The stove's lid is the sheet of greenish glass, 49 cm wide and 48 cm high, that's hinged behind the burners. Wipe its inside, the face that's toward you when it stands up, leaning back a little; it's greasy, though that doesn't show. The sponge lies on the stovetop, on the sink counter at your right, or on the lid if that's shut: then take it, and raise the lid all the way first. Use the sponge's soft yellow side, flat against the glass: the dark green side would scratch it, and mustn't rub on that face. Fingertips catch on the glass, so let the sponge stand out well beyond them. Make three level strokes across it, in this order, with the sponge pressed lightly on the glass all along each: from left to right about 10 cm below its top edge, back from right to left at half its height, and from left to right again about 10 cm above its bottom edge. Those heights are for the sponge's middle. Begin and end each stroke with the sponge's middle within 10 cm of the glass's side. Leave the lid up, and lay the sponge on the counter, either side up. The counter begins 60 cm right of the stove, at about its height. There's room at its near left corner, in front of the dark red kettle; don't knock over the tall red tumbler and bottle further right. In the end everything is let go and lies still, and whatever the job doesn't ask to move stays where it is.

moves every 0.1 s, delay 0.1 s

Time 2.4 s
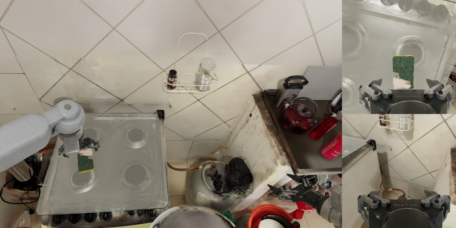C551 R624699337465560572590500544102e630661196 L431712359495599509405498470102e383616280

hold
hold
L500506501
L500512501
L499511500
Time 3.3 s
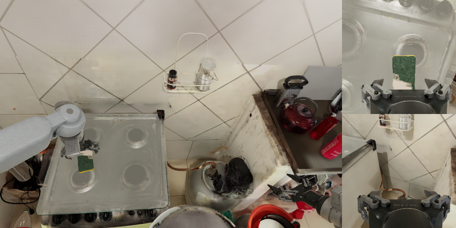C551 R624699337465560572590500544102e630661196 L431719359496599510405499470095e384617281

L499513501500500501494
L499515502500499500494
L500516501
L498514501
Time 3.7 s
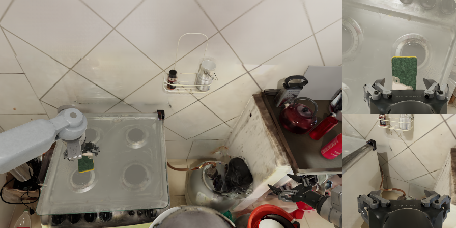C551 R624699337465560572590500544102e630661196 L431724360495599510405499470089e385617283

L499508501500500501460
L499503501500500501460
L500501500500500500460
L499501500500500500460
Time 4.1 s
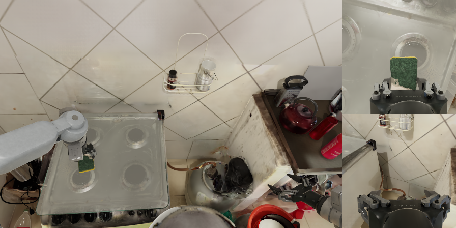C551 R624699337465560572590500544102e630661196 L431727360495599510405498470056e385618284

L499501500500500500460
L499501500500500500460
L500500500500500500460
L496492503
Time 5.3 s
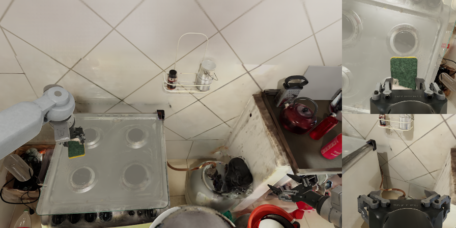C551 R624699337465560572590500544102e630661196 L423708367495599510405498470052e386612281

hold
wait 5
L503500501500499498490e500500500
L510501503501495492490e499502498
L519500509502489485490e497504497
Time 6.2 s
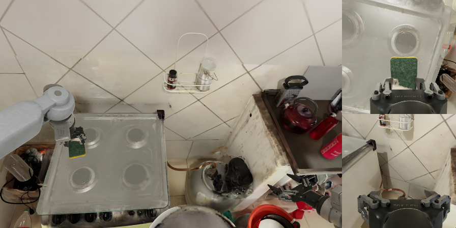C551 R624699337465560572590500544102e630661196 L425708367498600510405501469052e386611281

L526497517503482479490e495506496
L530490528505477473490e495508495
L527480540507473469490e493509492
L515469553508469466490e493510492
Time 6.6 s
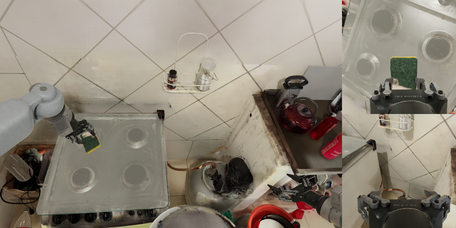C551 R624699337465560572590500544102e630661196 L438705375529594517423534446052e384614279

L499459566510465465490e493511491
L475451574512461466490e492511490
L451446576513459467490e492511489
L425446572513458469490e493512489
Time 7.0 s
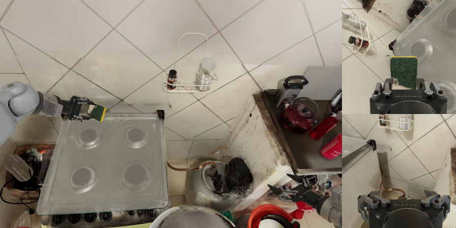C551 R624699337465560572590500544102e630661196 L437686403554566552484568429052e381618275

L403451562512457472490e493512489
L387460547511458475490e494511489
L380469530509460478490e494510490
L381480515507463481490e495510491
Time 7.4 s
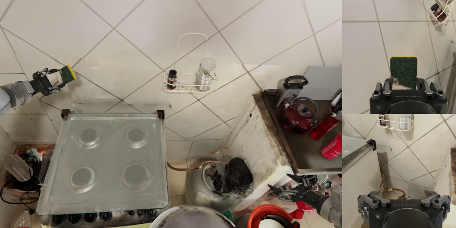C551 R624699337465560572590500544102e630661196 L399665428533535588553570452052e378622271

L392488502506468484490e496509492
L410496494504474488490e497507493
L432501491502481491490e498505495
L461502493501489495490e499503497
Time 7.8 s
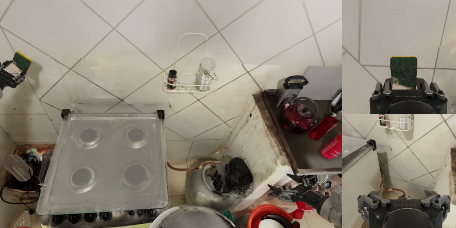C551 R624699337465560572590500544102e630661196 L359660430499525597580558486052e377625268

L483503496500495498490e499502498
L496503499
hold
hold
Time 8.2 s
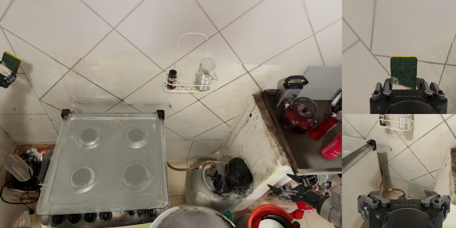C551 R624699337465560572590500544102e630661196 L352660429493525597583555492052e376626268

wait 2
R499501500e500501500
R494505500500499503500e500503501
R487510501499499507500e501507503
R481515501498498510500e502511505
R475518502498497512500e502514507
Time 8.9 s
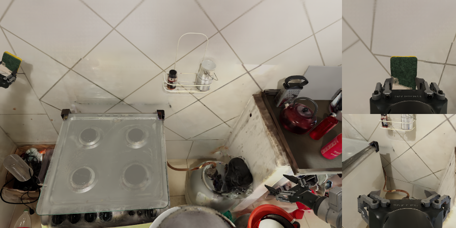C551 R620702337460558571589506545102e630663196 L352661429493525597583555492052e376626268

R468521502498496515500e502516508
R462523501498495518500e502518510
R457524501497495519500e503520512
R453524500496494520500e503521514
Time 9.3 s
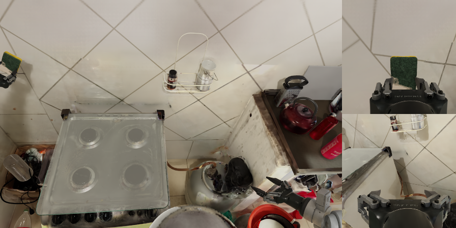C551 R607710338444549567583526550102e631669200 L352661429493525597583555492052e376626268

R448522499496493521500e503522516
R445521498495493521500e503522517
R443520496495493521500e503522518
R441518494494492522500e503522520
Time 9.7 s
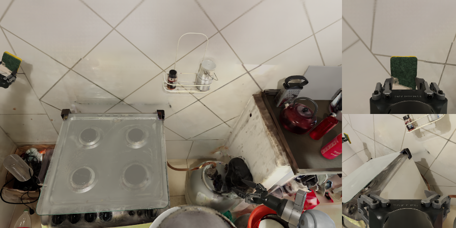C551 R586719338426533559567551555102e633678206 L352661429493525597583555492052e376626268

R441517491493492521500e503521522
R442514489493492520500e503520522
R444512486493491519500e502518523
R447512484492491517500e503517524
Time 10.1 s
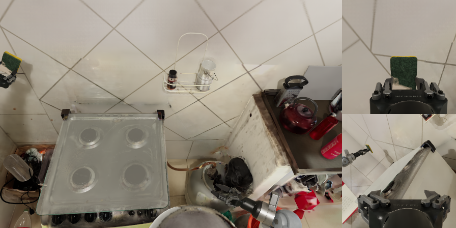C551 R562724335413513548542572556102e634686214 L352661429493525597583555492052e376626268

R451511483492492515500e502515523
R454510481492492514500e502513522
R458509481492492512500e502512522
R463509481493492510500e502510521
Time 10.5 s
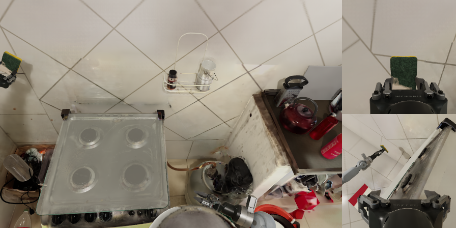C551 R542728328407497538519584551102e635692223 L352661429493525597583555492052e376626268

R468508481493493509500e502508519
R473508482493494507500e502506517
R478507484494495506500e502505514
R484505488496496504500e501504512
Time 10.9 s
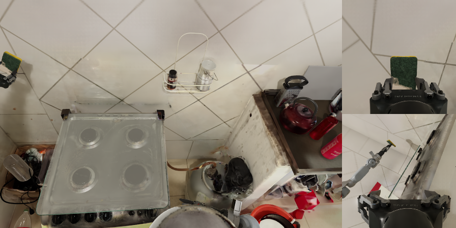C551 R530731322405489530503590544102e636695230 L352661429493525597583555492052e376626268

R489504491497497503500e501502509
R494502495e501501505
R498502498e501500502
hold
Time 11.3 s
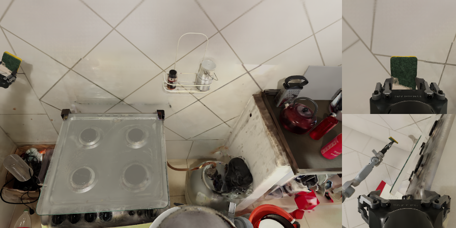C551 R525732318405486527498591541102e636696233 L352661429493525597583555492052e376626268

hold
hold
hold
R499500500500500500460
R497499500500500500460
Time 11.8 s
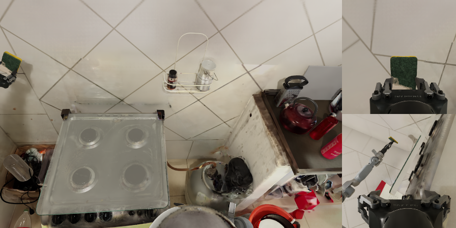C551 R525732318405486527498591541098e636696233 L352661429493525597583555492052e376626268

R496499501500500500460
R494498501500500500460
R494498501500500500460
R493498500500500501460
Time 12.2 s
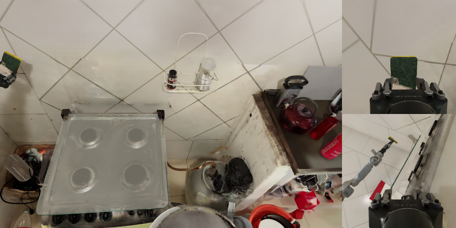C551 R524732319405487527499591541042e636697233 L352661429493525597583555492052e376626268

R493499501500500501466
R493499501500500500479
R494499501500500500493
R493498500
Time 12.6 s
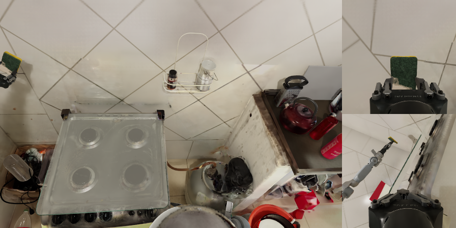C551 R522732320405486528499591541000e635698233 L352661429493525597583555492052e376626268

R486498502
R480496504
R477494504
R478495504
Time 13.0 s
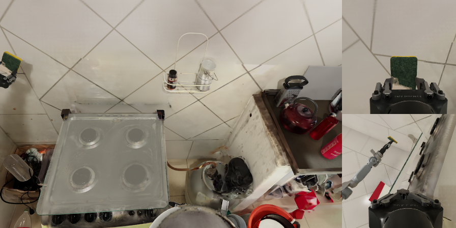C551 R517731321405486528499591541000e633701234 L352661429493525597583555492052e376626268

R486490502
R494485501
R499480501
R500479502501499500500
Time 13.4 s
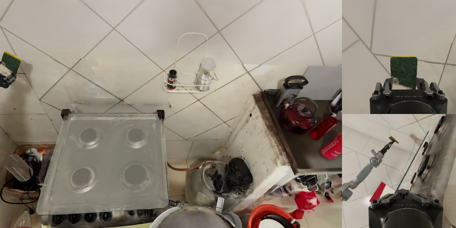C551 R512728323405487528499591541000e631703235 L352661429493525597583555492052e376626268

R498464506502498503500e510492510
R497449509504498505500e510492514
R496437513506498506500
R495432516506498507500
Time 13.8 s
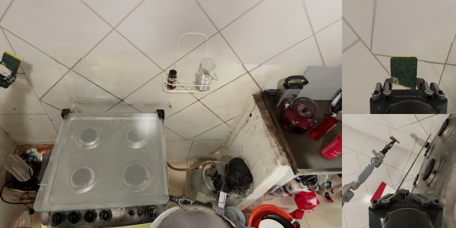C551 R513719325404487526499591541000e635700238 L352661429493525597583555492052e376626268

R495428521507499507500
R496429523508500507500e507497526
R496431525508501507500e506497530
R496434527508502506500
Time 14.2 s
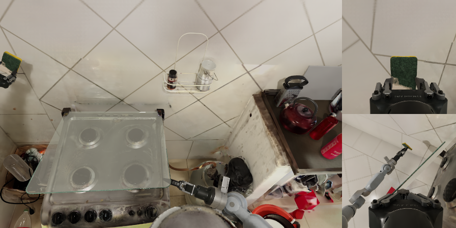C551 R512697334405480524493588546000e637699245 L352661429493525597583555492052e376626268

R496437530508503506500
R497436533508504507500
R497438537508505506500e494505536
R497440538508506505500e495502540
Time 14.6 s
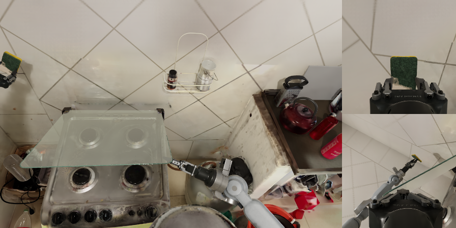C551 R510677346407474527491584553000e635702256 L352661429493525597583555492052e376626268

R497445540508507504500
R497447542508507505500
R497449545508508504500
R497452547507509503500e483503543
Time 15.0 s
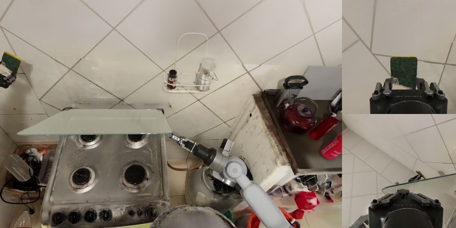C551 R509660362410469532495579561000e631705270 L352661429493525597583555492052e376626268

R497455550507510503500e483499544
R497458551507510502500
R497466546506509501500
R498472539505508500500
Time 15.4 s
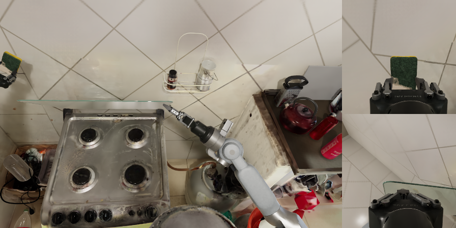C551 R507645381415466540503574568000e625705286 L352661429493525597583555492052e376626268

R499477536504508499500
R500483524503505500500
R500485525503505500500
R499486532504507498500
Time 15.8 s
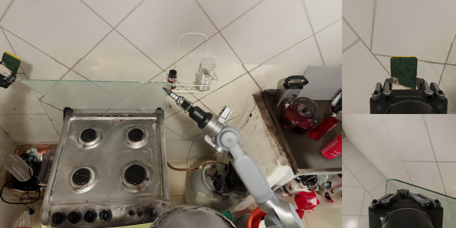C551 R507639393418465545509570571000e620704296 L352661429493525597583555492052e376626268

R498484539504508498500
R500489527502506499500
R500490527502506499500
R498490533503507497500
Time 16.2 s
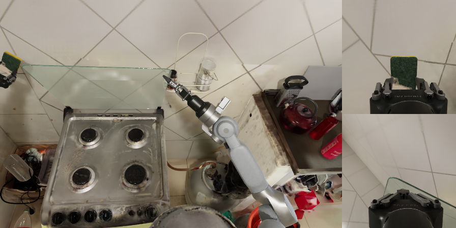C551 R506634404421466551518567572000e615702304 L352661429493525597583555492052e376626268

R497489540503508496500
R499493527502506498500
R499494527502506498500
R497495533502506496500
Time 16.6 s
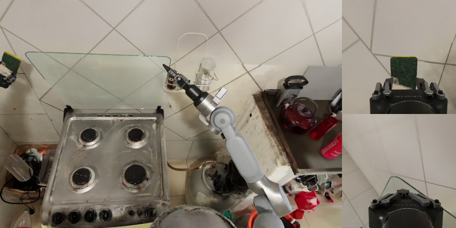C551 R505631416424467556527563573000e611699311 L352661429493525597583555492052e376626268

R497494540502508495500
R498497527501505496500
R498498527502505496500
R497499533502506494500
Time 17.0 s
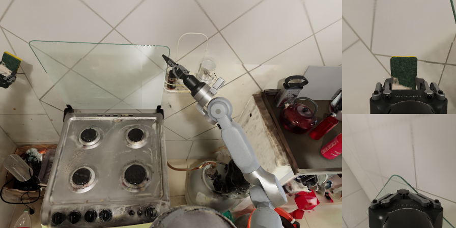C551 R505630428427471561537559572000e607695317 L352661429493525597583555492052e376626268

R496499539502508494500
R497500527501505496500
R497501526501505495500
R496502532502506493500
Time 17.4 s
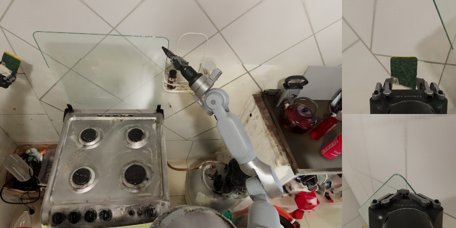C551 R504629440430474566547554570000e603690323 L352661429493525597583555492052e376626268

R496502530502505494500
R496504529501505494500
R496505531501505493500
R496504527501505494500
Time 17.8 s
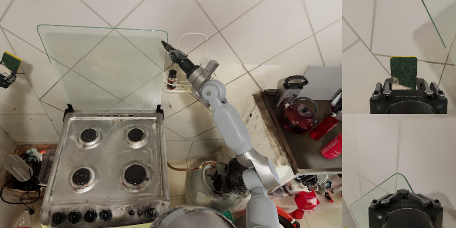C551 R503630452433479571557547568000e599684329 L352661429493525597583555492052e376626268

R497504522501504495500
R497499507501502497500
R498494496
R499487485
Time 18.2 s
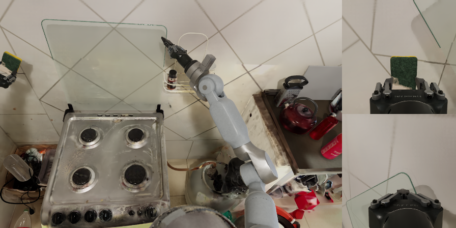C551 R503631458435482574562543565000e596680332 L352661429493525597583555492052e376626268

R502483480
R503478474500499500540
R502476471500499500540
R501484481501500500540
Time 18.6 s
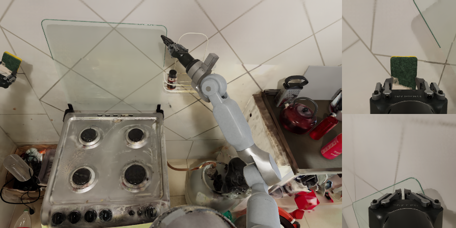C551 R504624451435483574562543565017e599680330 L352661429493525597583555492052e376626268

R499494491501499500540
R500503499500500500540
R501503500499500500540
R501502500499500500535
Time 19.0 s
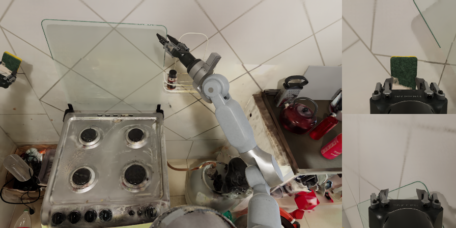C551 R503621447434482573562543566073e600680330 L352661429493525597583555492052e376626268

R500501500500500500521
R500500500500500500510
hold
hold
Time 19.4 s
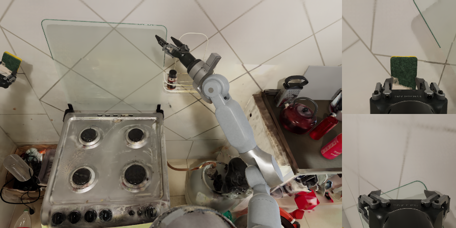C551 R504621447435482573562543566101e601681329 L352661429493525597583555492052e376626268

hold
R501505498e502502498
R505518493498496500500e510507493
R510536486496492501500e521512485
R518552478494489501500e531516477
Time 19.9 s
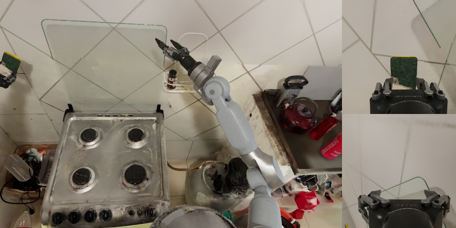C551 R504625445431483571559545568101e604682327 L352661429493525597583555492052e376626268

R522564467492486501500e539518469
R526570455490483502500e544517461
R531570444489482503500e547513455
R535565435488481505500e548508451
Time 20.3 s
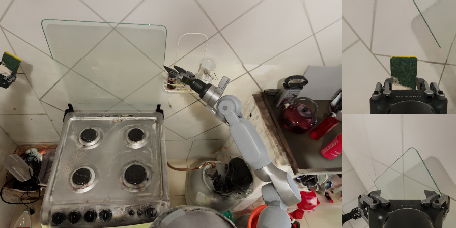C551 R512649428418486555540555573101e618688313 L352661429493525597583555492052e376626268

R537556428487481507500e547501449
R539546425487482508500e544494449
R539535426487483509500e540488451
R538524432487485509500e534483456
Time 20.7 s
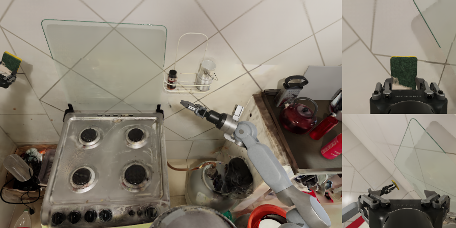C551 R526667398407482533512570570101e635688293 L352661429493525597583555492052e376626268

R535515441488488509500e528481462
R529508452490490508500e522481470
R521505465493493506500e515484479
R513503480495496503500e509490487
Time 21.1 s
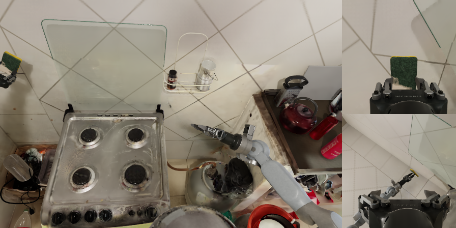C551 R539671375406473521490579560101e645682279 L352661429493525597583555492052e376626268

R505502491e504496494
R501500497
hold
hold
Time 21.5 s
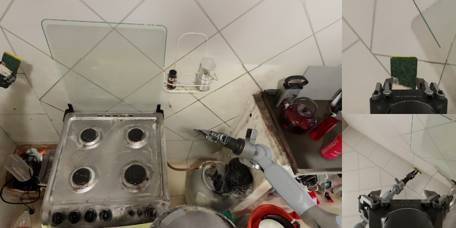C551 R541672372406472519487581557101e647680276 L352661429493525597583555492052e377626268

hold
L504496502501500499490e500499501
L513486510503499496490e502496505
L527474520506497491490e504493511
L543466529508497486490e507489517
L555468531507497483490e509488521
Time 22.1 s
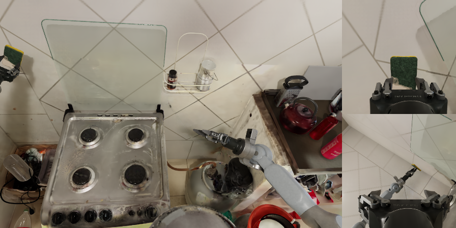C551 R541672372406472519487581557101e647680276 L358653434491520598589546499052e378624271

L561473530504497481490e511487523
L567481527502497480490e512487524
L569491522499498481490e513488524
L569502516496499482490e512490522
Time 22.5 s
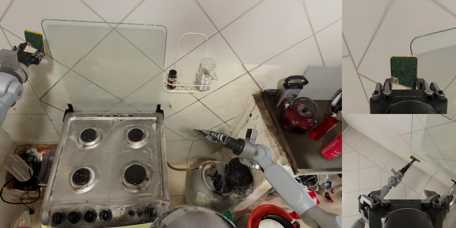C551 R541672372406472519487581557101e647680276 L381643444490518598598519506052e382619279

L561506511495499485490e511492519
L550507507495500489490e509494515
L532506503497501494490e505497509
L514503501e502499503
